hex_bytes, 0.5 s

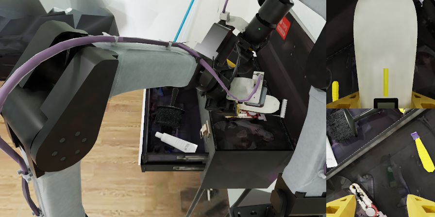R 211 399 506, -30 95 9, 55 10 83, 49. L 195 428 364, 71 69 14, -26 44 -86, 38. Camera 563, 0 78 62, 100 0 0

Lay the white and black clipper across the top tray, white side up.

8007FD80A80380A80877F9588F696F5F55624C3B43
